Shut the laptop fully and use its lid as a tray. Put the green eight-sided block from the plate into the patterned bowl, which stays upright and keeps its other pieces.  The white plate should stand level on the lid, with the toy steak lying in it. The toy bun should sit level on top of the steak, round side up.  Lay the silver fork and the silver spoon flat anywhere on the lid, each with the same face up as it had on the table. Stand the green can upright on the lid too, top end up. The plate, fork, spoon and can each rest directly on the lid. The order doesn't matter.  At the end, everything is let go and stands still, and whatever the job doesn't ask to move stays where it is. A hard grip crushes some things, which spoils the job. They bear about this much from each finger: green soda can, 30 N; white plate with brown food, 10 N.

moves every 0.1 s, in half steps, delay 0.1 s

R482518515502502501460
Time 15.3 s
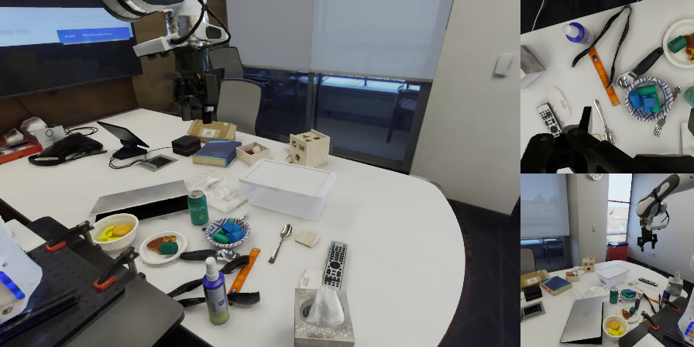C528 R461555414499598479431515571089e377447353

R464538529503502499460
R457544536504504499460
R445556546506504500460
R442558549506506500460
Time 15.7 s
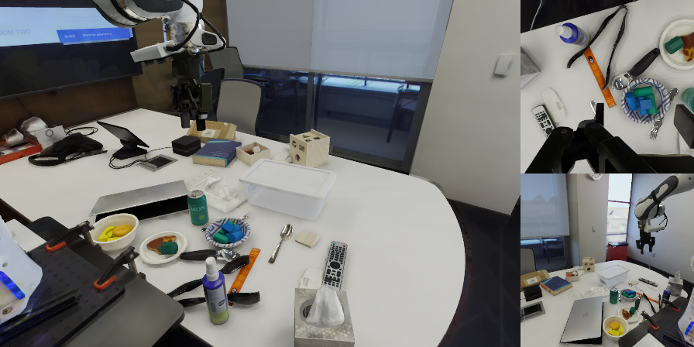C528 R457559417499598479431515571064e377447354

R438562552507506498460
R450550544507506498460
R448552543507506498460
R446554544509506499468
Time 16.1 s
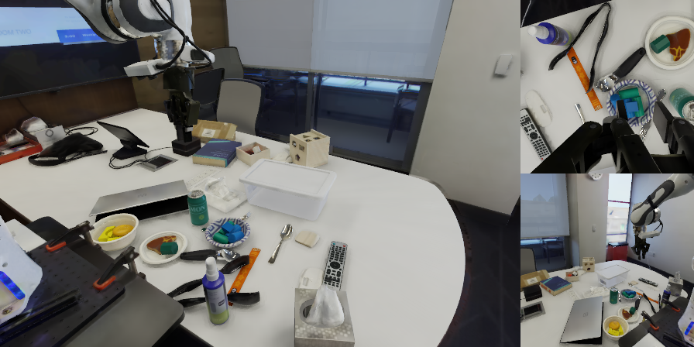C528 R449567424500598481433514572027e378447356

R442558549509508499477
R449550541508506501486
R448552543506506500495
R447554545508506501500
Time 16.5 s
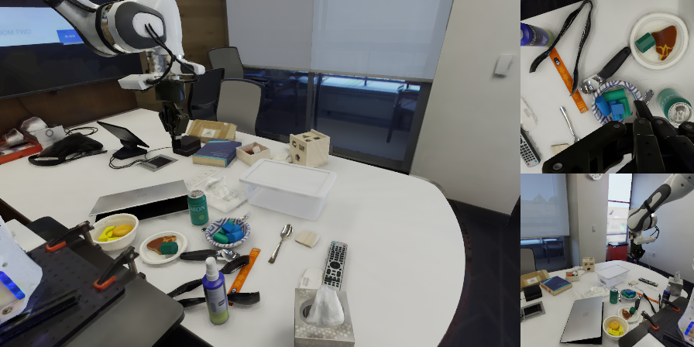C528 R442575429500599483434512574000e379448359

R441558551508508501500
R449550541506506500500
R448552543506506500500
R447554545506508500500
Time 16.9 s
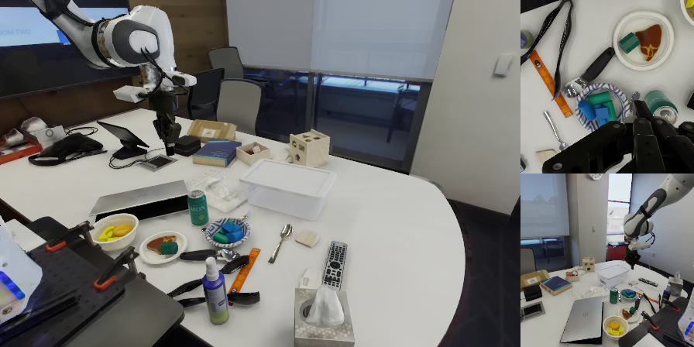C528 R434582435500599485435511575000e380448363

R441560551508508501500
R451550542506506500500
R448552543506506500500
R446554544506508500500
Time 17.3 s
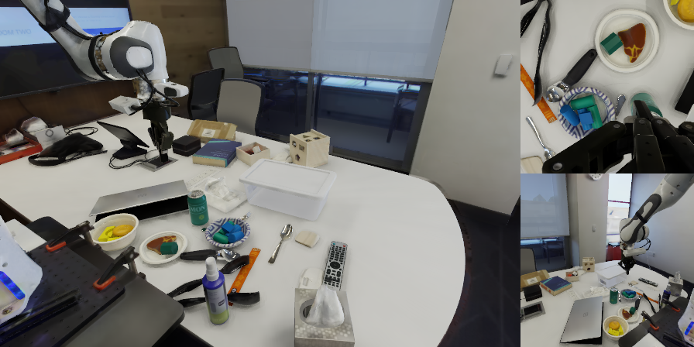C528 R427590441500599488437509577000e382450369

R442560549508508501500
R449550541506506500500
R448554543506506500500
R447554545506506500500
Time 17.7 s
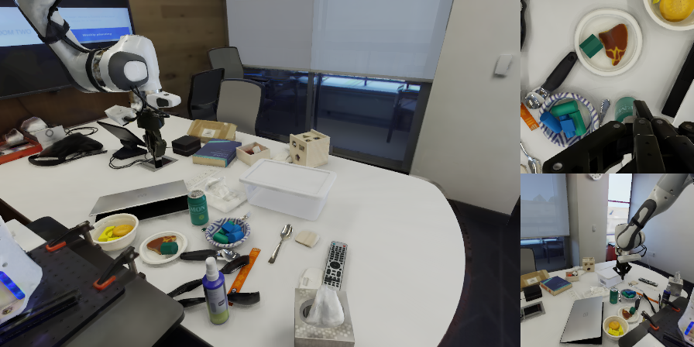C528 R419597447500599490438508578000e384452375

R444560550506508500500
R455550543504506499500
R453552547504506499500
R456554552505506498500
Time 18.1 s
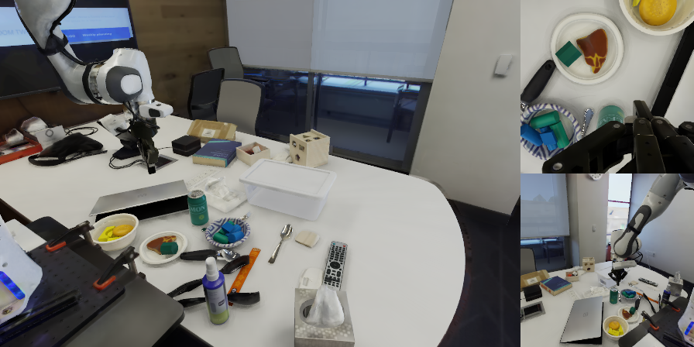C528 R411605452499600492440505580000e385455382

R451558559507504498500
R459550549505504498500
R458556551505504498500
R457558553505504498500
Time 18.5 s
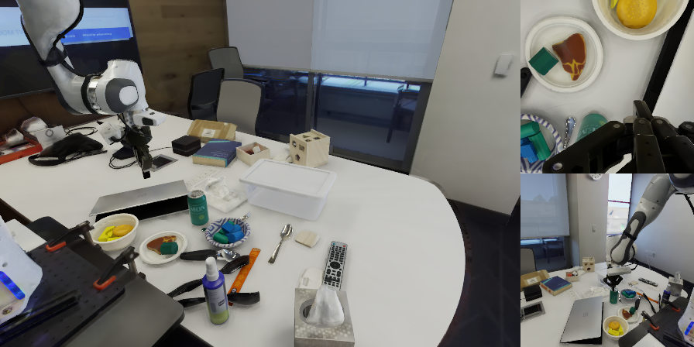C528 R403612458499600495442504581000e386459389

R454564556505504498500
R463556548505504498500
R468564546505504498500
R471572545503504497500
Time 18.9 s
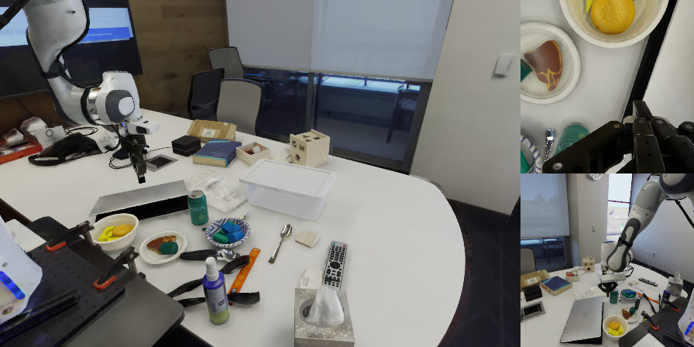C528 R396620464499600497444502583000e386464397

R471580545503504497500
R477570540
R480576537
R485582535503502497500
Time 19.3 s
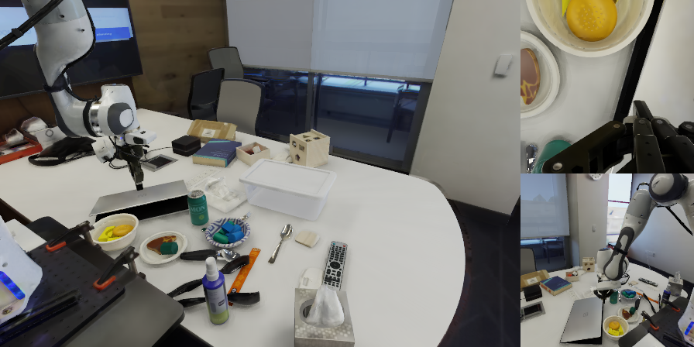C528 R390630468498600497445501583000e385471405

R488590534506502496500
R492578529506502496500
R496574524
R499564521
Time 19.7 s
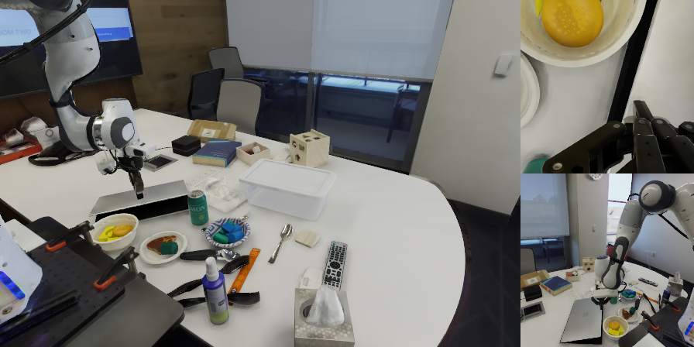C528 R387641471499600499446500584000e384479413

R503554520
R504548518
R505540517
R503530514
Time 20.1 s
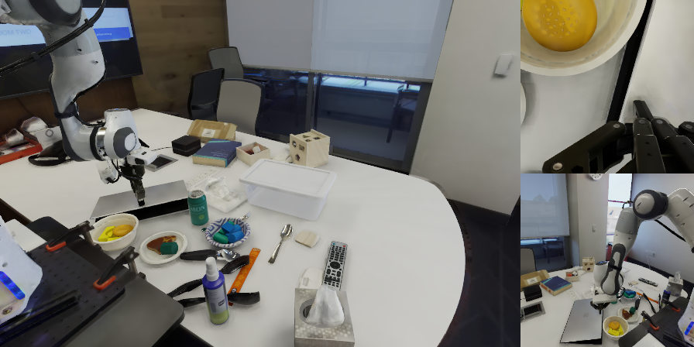C528 R386649472499600499446500584000e384486417

R504526512
R505522510
R505524510
R505524510
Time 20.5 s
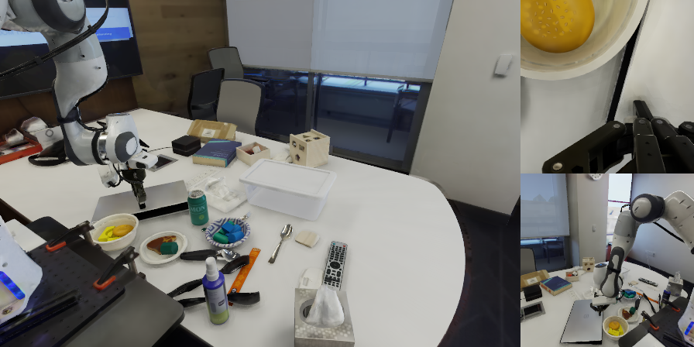C528 R386652472499600499446500584000e384489419

R505526510
R505522510
R505516510
R505510510
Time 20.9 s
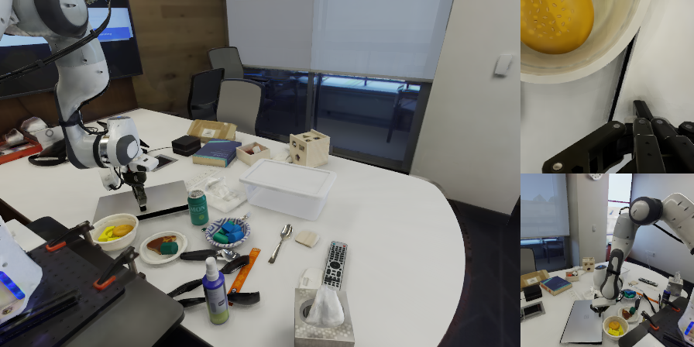C528 R386655472499600499446500584000e384491420

R505506510
R505504508
R504502506
R503502503
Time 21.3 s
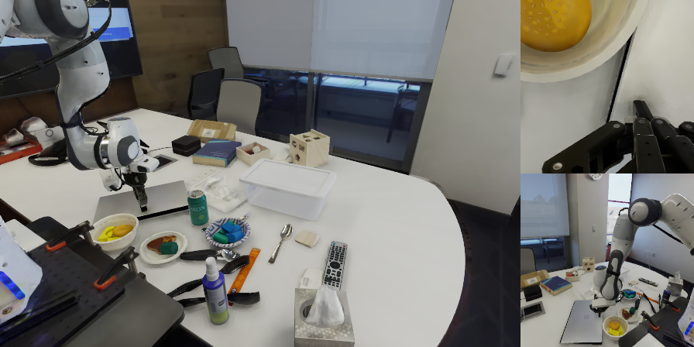C528 R387655473500600500446500584000e383492421

hold
hold
R500506500
R500510500
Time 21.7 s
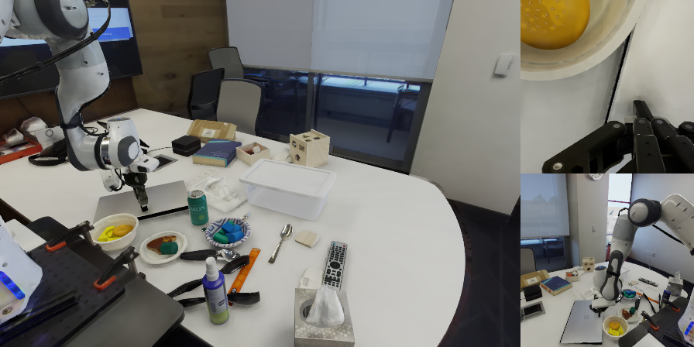C528 R387656474500600500446500584000e383492421

R500514500
R500516500
R498516499
R498516499
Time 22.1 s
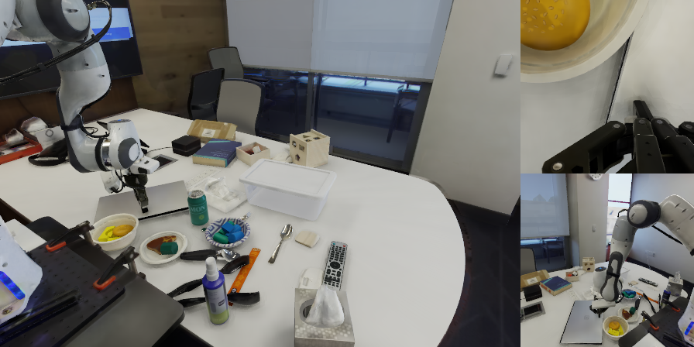C528 R387657474500600500446500584000e383493422

R497516501
R497516501
R497518501
R497522501
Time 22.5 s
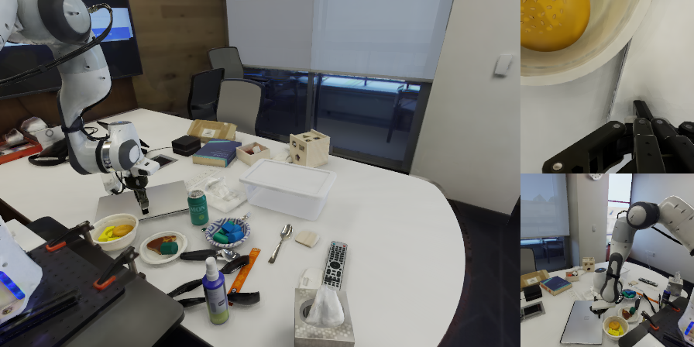C528 R387659473501600500446500584000e383495422

R497528501
R497532501
R497536501
R497540501
R500500500
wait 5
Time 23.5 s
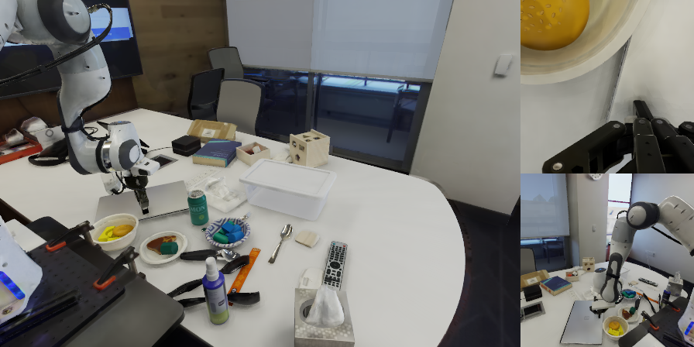C528 R387658474501600500446500584000e383494422

R501468496
R503436497
R519394494
R535356485
R567348469496500501540
R591352454495498502540
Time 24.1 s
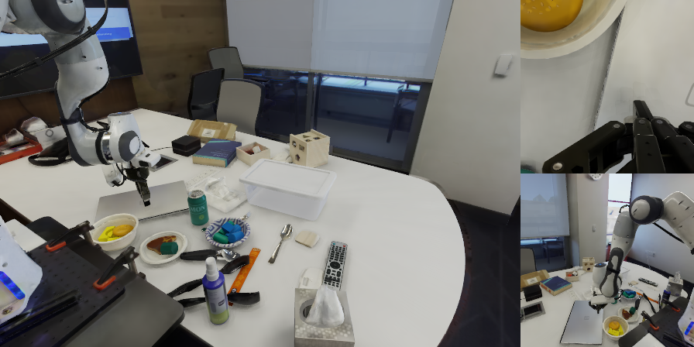C528 R391649477502600503447499585001e384488419

R598386446494496504540
R597418444494496504540
R588444447494496504540
R552464457494496504540
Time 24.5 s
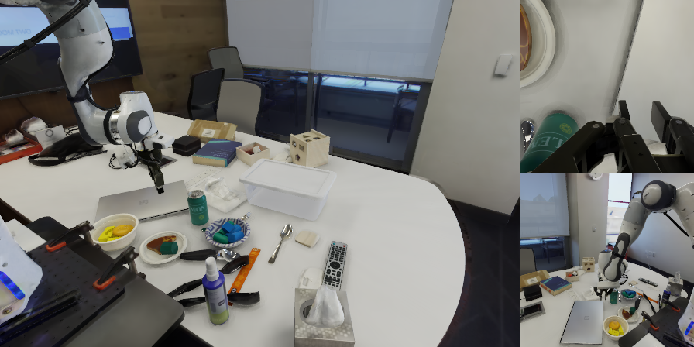C528 R407634474503600503447499585032e391477409

R548470462494496506540
R553472466494496506540
R567468467494496504535
R556470474496496505527
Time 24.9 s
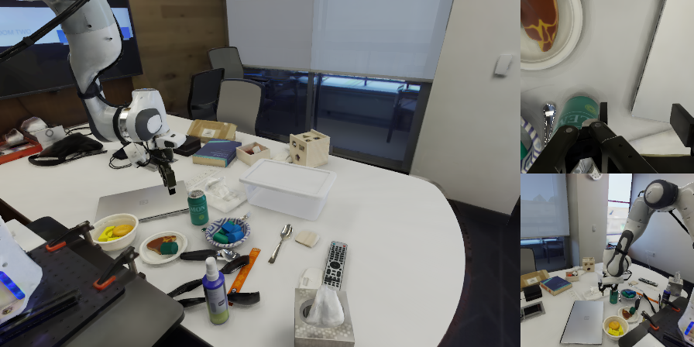C528 R417632470502600502447500585067e396475405

R562470476496496505518
R561470478496496505509
R565470479496496505500
R551472482496496505500
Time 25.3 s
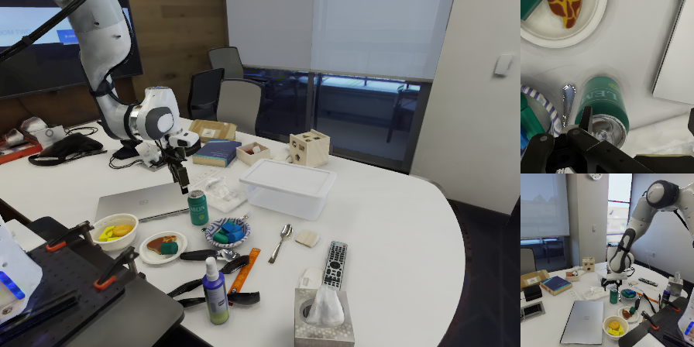C528 R429631467503600501447500585089e401475403

R542482483495496507500
R531492486495496507500
R526500488497496508500
R521504490497498508500
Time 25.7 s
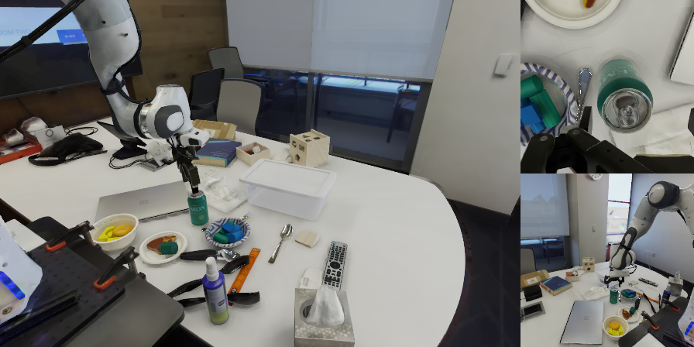C528 R437629465503600501447501585089e404475401

R515508493497498508500
R506510496498498506500
R501512498498498506500
R496514499498498506500
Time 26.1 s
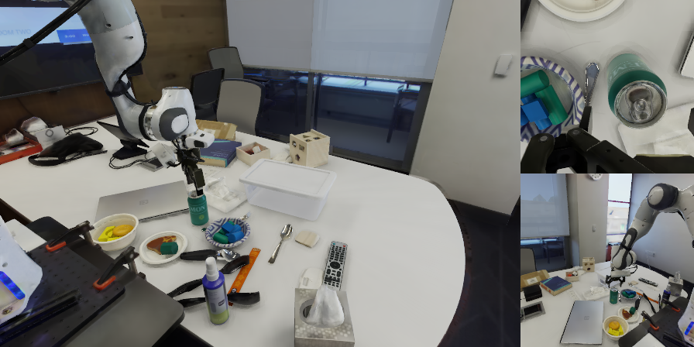C528 R440631464503600500447501585089e406476401

R496516499498498506500
R498514499498498506500
R499508502
hold
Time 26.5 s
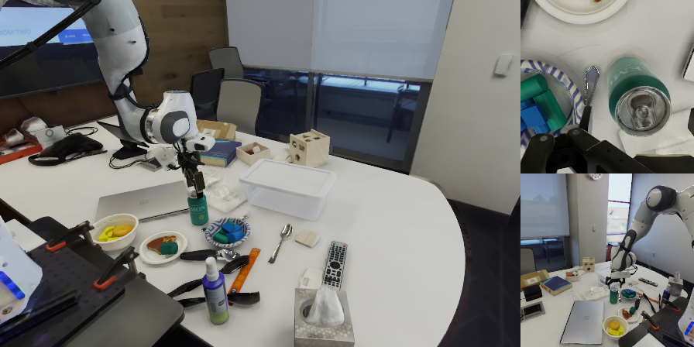C528 R440634464502600499447501585089e407478402

hold
R498496499
R498494499
R497496497
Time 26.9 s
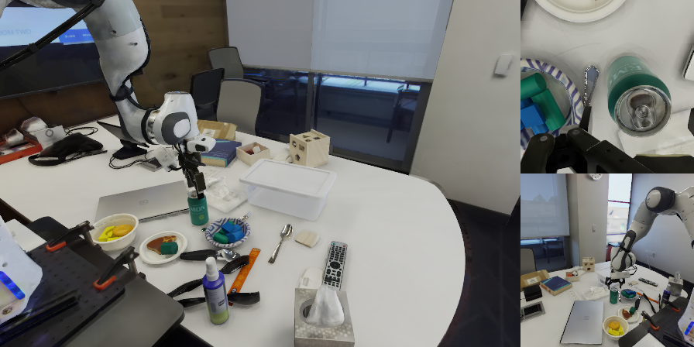C528 R440634465502600500447501585089e407479402

R497496497
R497496497
R496496499
R496496499
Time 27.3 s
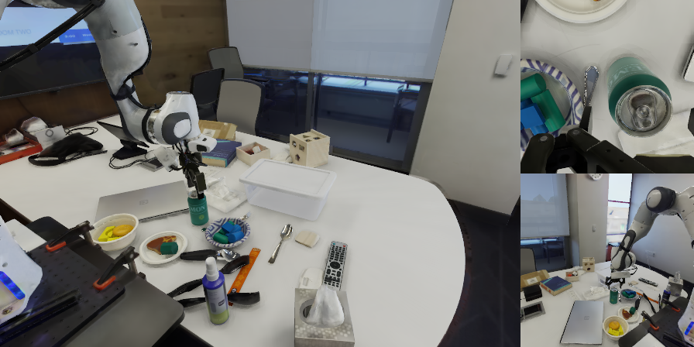C528 R440634464500600499446500584089e408479402

R496496499
R498496499
R501496498
R501496498
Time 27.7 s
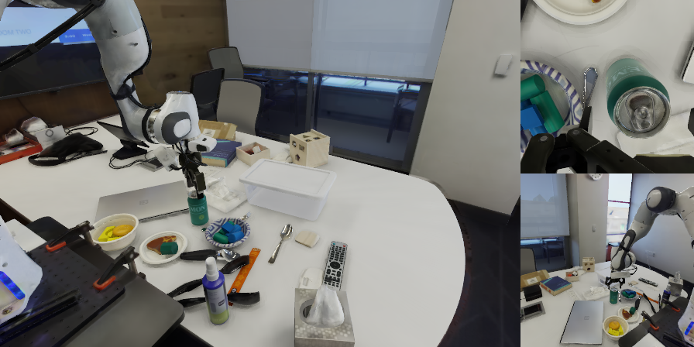C528 R440634465500600499446500584089e408479402

R501496498
R501496498
hold
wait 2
R499514497
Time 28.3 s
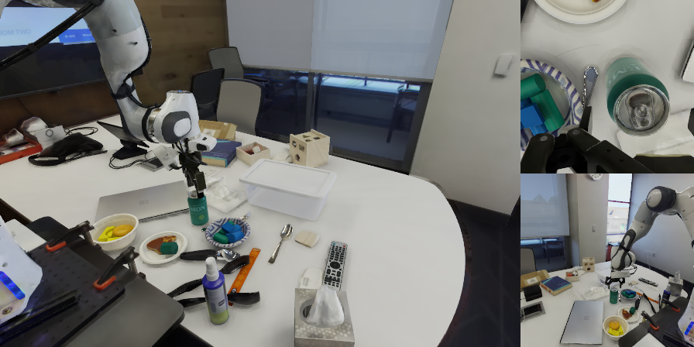C528 R440634465500600499446500584089e408479402

R498526499
R498536499
R499542502503500499500
R502540505
R505538510
R508536514
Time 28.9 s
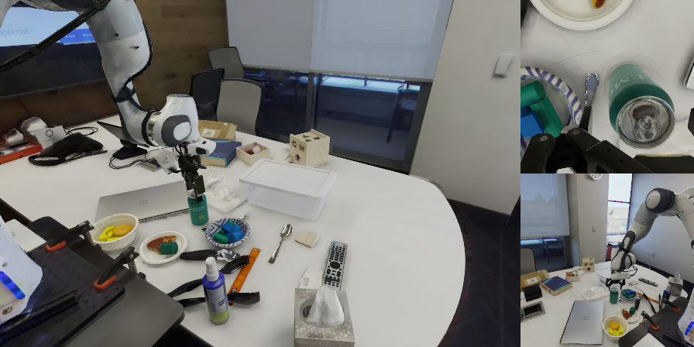C528 R439637463499600498446501584089e409480403

R510536514
R511538517
R511534517
R509528516
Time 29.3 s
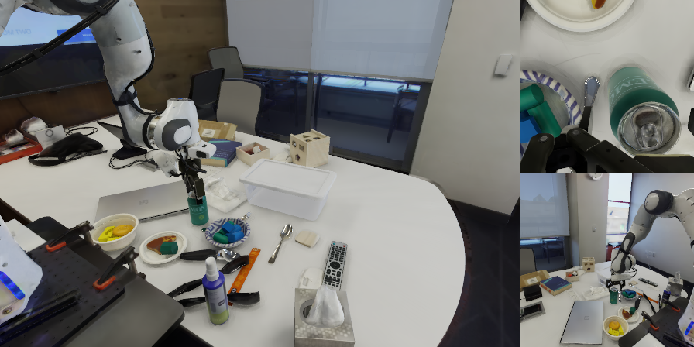C528 R439639463498600498446500584089e409482403

R509524516
R509520516504498495500
R509518516504498495500
R510516514504498495500
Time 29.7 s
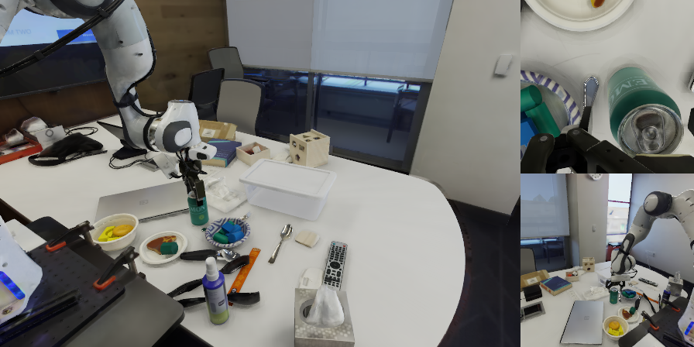C528 R439640463498600499446500584089e410483404

R507516511
R504512508
R502508505
hold
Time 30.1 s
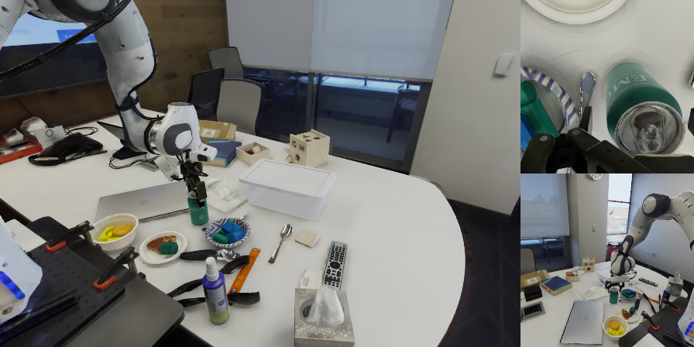C528 R440643465500600500446500584089e410485406

hold
R501496498
R501496498
R499496497
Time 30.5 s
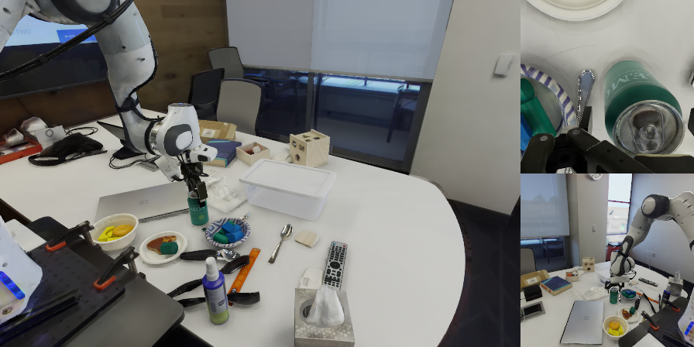C528 R440643465500600500445500584089e410485406

R499496497
R499496497
R499496497
R499496497
